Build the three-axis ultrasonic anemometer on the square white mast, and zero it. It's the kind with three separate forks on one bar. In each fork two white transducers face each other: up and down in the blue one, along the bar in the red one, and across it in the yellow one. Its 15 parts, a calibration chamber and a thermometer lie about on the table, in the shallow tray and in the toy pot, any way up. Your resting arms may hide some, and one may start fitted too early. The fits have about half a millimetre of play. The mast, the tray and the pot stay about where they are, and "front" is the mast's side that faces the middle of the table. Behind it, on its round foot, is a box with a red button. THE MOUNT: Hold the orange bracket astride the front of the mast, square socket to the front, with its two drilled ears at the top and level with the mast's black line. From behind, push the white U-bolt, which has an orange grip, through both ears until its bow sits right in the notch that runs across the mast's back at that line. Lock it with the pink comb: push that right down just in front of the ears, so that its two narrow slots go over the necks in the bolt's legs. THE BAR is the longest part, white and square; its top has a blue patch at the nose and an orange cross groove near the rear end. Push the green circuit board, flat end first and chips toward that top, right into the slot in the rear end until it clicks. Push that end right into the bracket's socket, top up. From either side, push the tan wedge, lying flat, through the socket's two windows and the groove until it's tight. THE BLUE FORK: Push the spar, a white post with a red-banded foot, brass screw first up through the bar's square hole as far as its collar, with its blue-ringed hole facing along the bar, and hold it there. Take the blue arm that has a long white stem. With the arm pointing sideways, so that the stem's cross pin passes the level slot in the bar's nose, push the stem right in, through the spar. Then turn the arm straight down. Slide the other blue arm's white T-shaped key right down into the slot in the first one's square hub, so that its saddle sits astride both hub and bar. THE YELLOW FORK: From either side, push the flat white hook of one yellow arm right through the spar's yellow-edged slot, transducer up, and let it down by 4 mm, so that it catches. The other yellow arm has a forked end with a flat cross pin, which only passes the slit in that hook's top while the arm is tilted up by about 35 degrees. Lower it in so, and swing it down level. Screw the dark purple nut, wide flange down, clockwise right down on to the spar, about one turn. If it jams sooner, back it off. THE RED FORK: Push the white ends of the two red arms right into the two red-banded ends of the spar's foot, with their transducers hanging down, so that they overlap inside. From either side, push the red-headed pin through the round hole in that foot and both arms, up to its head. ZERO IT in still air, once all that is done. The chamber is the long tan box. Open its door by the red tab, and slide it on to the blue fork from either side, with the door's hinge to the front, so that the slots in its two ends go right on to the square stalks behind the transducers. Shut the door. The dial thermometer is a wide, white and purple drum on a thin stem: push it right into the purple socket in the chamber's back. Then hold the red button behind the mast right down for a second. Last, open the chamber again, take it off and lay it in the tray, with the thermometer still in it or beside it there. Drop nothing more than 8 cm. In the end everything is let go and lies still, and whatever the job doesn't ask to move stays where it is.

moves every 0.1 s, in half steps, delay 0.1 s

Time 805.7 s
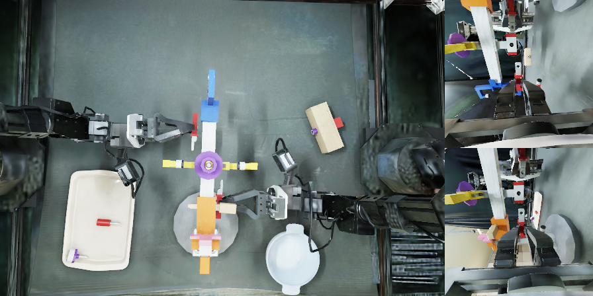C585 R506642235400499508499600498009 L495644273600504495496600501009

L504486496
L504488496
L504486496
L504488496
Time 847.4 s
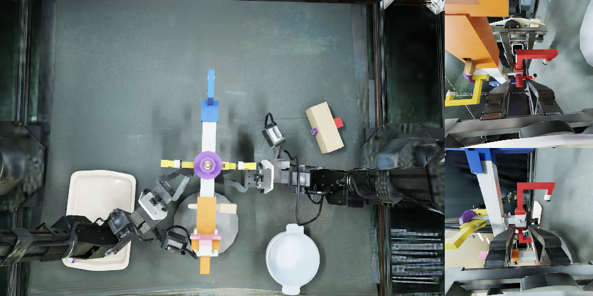C585 R501642248400501508501600498027 L496641255579501561499600500033

R500492472500492502500
R500492474500492502500
R500492472500492502500
R520494473502492502500 L483500491
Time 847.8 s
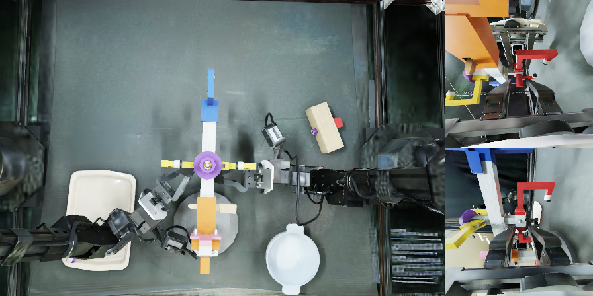C585 R501642248400501508501600498027 L496641255579501561499600500033

R538492472500492502500 L469502478
R559490479502492496539 L450498473500500500523
R567488486503494490539 L439490478500500500523
R564486496505496482526 L434480508498502496514
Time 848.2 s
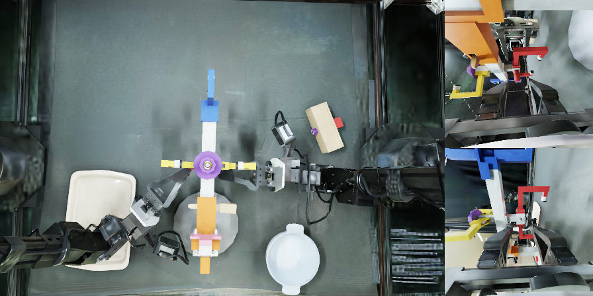C585 R507641250400502509502600499050 L491642252579501561498600501048

R556488507509498475507 L432472534498502494500
R545488511509498475500 L439472548
R547492513508498473500 L445466553489504489500
R549494511506496472500 L447462557483508481500
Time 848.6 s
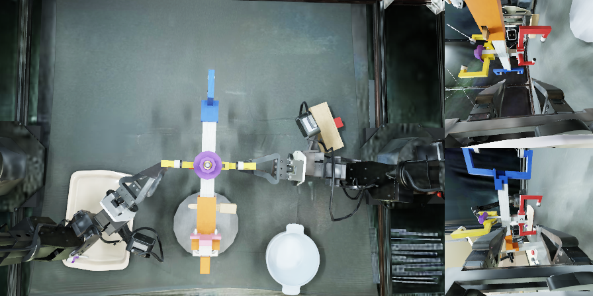C585 R516639254402515512515599502066 L480639256581501559500600499056

R538496502505494478500 L459468548483506483500
R540498500506492474500 L464470542481508481500
R544498497508490471500 L468468536475512477500
R552496499508490467500 L470468534471512476500
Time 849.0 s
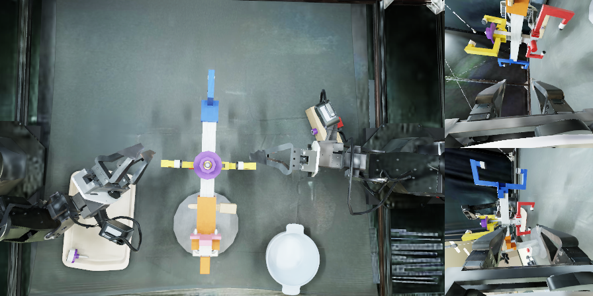C585 R524637259405529514530595504066 L473633263584498555511598486056

R556498497508488465500 L474470530470512474500
R556500497508488463500 L479472521469514476500
R556502495508486463500 L481474519469514476500
R554498497508486461500 L483474515469514476500
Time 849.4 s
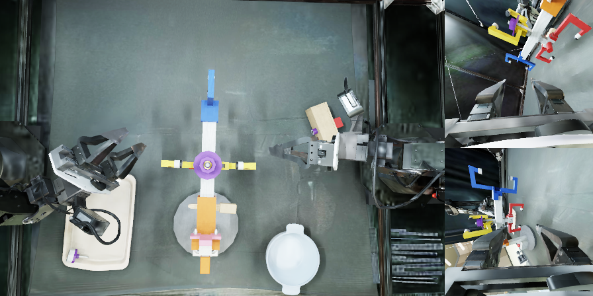C585 R535636262413547513548587510066 L470627267587494549525591466056

R554496499508486461500 L485476511469514478500
R554500505510484457500 L486478507469514480500
R554504507511484455500 L488478505469516480500
R551510513507484453500 L490480503467516480500
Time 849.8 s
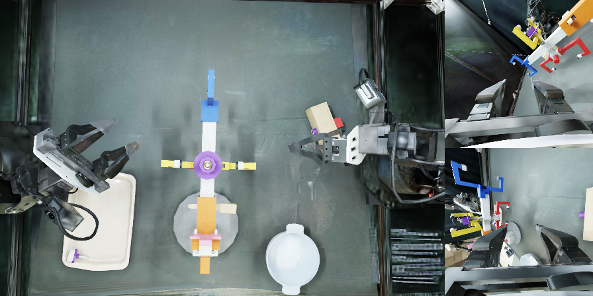C585 R546637264426566511567573515066 L467622268590490542534577446056

R547514515507484455500 L490480503467516482500
R541518520503484456500 L492480498469516482500
R539526522501484454500 L494480498469518484500
R534530526497486452500 L496482494467520484500
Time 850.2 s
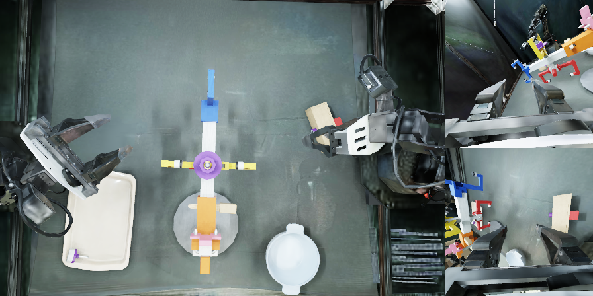C585 R555640268445583509583552522066 L466617268593486535536558427056

R530532530495486454500 L496482494467518486500
R524534535491486454500 L496482492467518488500
R520536537489486457500 L495484490469520488500
R516538541485484457500 L497484490469520490500
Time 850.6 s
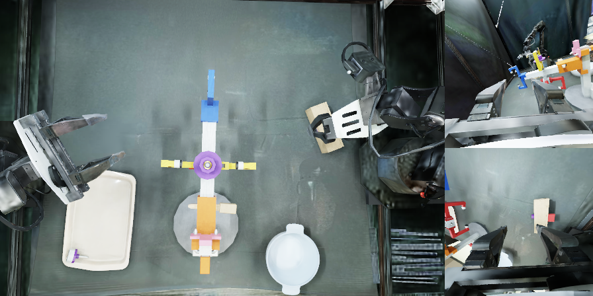C585 R562646274470595502592529525066 L465613266595483527532536412056

R515538543482484459500 L499484488469522490500
R513536547478484461500 L501486488467522492500
R513534549476484463500 L501488488468522496500
R513528547476486467500 L503488490468522496500
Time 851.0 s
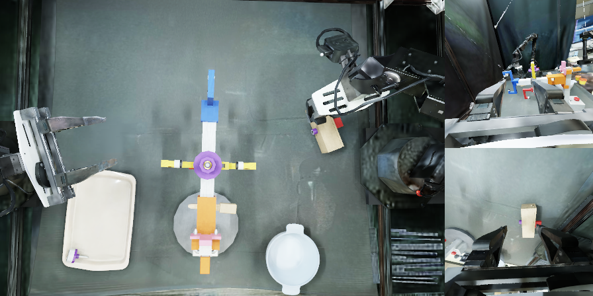C585 R566653282494599488595510529066 L465609263596480518521513403056

R511520543476488473500 L505486490468522498500
R504510526485490483500 L510486493468520500500
R499504510494492492500 L514486493468520500500
R492500500500492496500 L518488499466518502500
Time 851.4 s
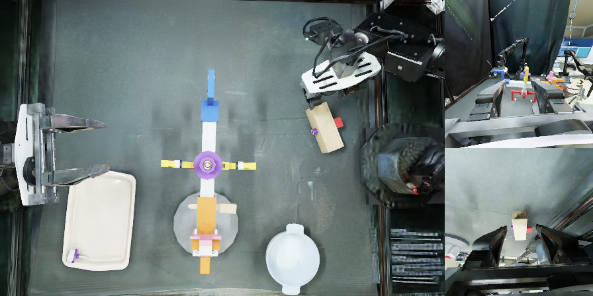C585 R568657289507597475595501532066 L465607261598482509507489401056

R492498500502492498500 L522488503466518504500
R494498500502494498500 L525492509468516506500
R494498496502494498500 L527496512468514508500
R492498498502494500500 L531504518467514512500
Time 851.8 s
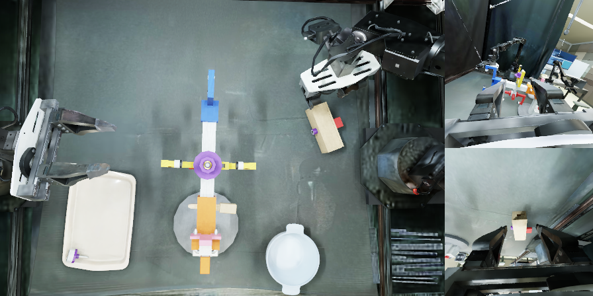C585 R568657289508597475595500532066 L468605261599484502496465406056

R492498498502494500500 L533508522467512514500
R492496498502494498500 L536512532467510516500
R494496498502494498500 L538516534467508518500
R494498496502494498500 L539520542467506520500
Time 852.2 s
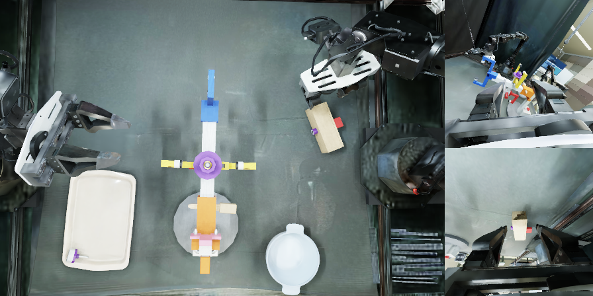C585 R568657289508597475595500532066 L472606264600492497493443418056

R492498498502494500500 L541522546469506520500
R492498498502494500500 L541528556469502522500
R494498496502494498500 L540530560469500524500
R494498496502494498500 L540532570469498522500
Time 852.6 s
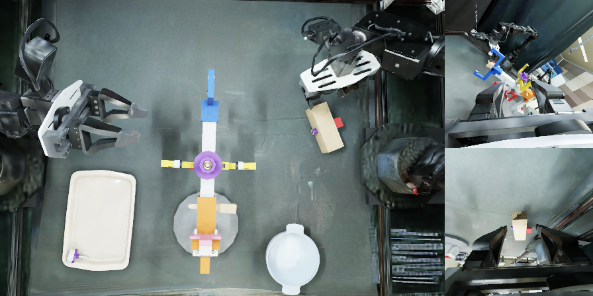C585 R568657289508597475595500532066 L478610271600503494498425434056

R494498496502494498500 L540536576471496524500
R494498498502494498500 L530522560481496515500
R494498498502494500500 L530522560485494513500
R494498496502494498500 L534524566483494515500
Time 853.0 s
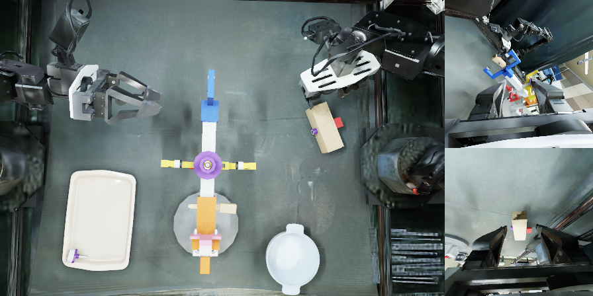C585 R568657289508597475595500532066 L484616280599514493509415449056

R494498496502494498500 L534526574483492515500
R494498498502494498500 L537526582487490513500
R492498496502492500500 L539524584489490511500
R492498496502492500500 L541520582491490511500
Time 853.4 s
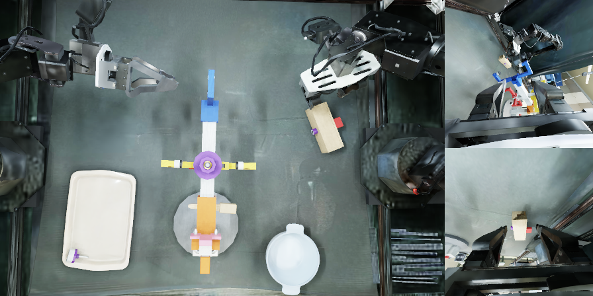C585 R568657289508597475595500532066 L489620291597522495518411459056

R492498496502494500500 L527510558494494506500
R494498496502494498500 L525508551498496502500
R494498496502494498500 L527506549500496500500
R494498496502494498500 L525506549500494500500
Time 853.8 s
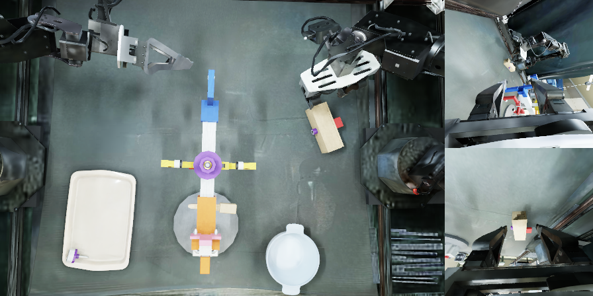C585 R568657289508597475595500532066 L494623299596527496524410465056

R494498496502494498500 L525500543500496500500
R492498496502494500500 L516500537
R492498496502494500500 L516498533
R494498498502494498500 L514498529
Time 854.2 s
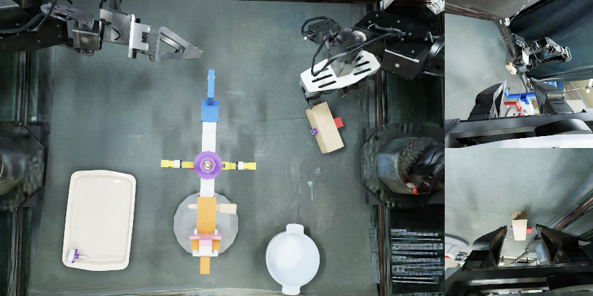C585 R568657289508597475595500532066 L498625304596527497525409466056

R494498496502494498500 L514498527
R494498496502494498500 L514496527502496498500
R494498496502494498500 L514496527
R492498496502494500500 L512498527
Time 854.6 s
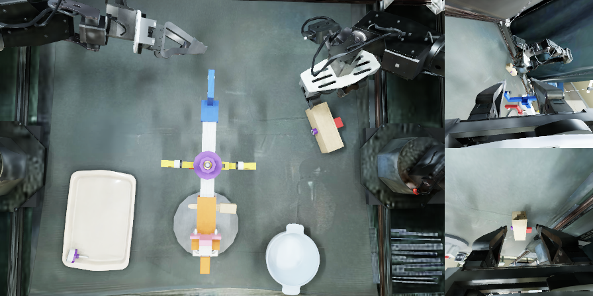C585 R568657289508597475595500532066 L500626306596528497525409466056

R492498496502494500500 L509494523
R494498496502494498500 L505494520
R494498496502494498500 L503492516
R494498496502494498500 L503492516
